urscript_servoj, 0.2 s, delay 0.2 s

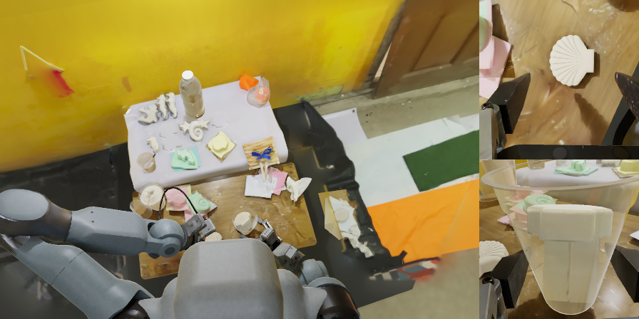R joints -105 67 24 119 7 4 -28, 308 -50 52, 69 68 -26, 70 -71 -1, 69. L joints 126 44 -63 -141 -105 26 -28, 258 82 78, 17 -30 -94, -87 -49 0, 77. Camera -6 -13 1285, 42 -3 -91, -7 -100 0
servoj([-1.8348, 1.1741, 0.4250, 2.0819, 0.1147, 0.0691, -0.4900]) # right
rq_move(80) # right
servoj([2.1992, 0.7692, -1.1069, -2.4543, -1.8274, 0.4520, -0.4917]) # left
rq_move(62) # left

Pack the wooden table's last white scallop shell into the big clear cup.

rq_move(184) # right
servoj([2.3890, 0.8832, -1.1204, -2.3531, -1.7773, 0.3523, -0.5508]) # left
rq_move(59) # left
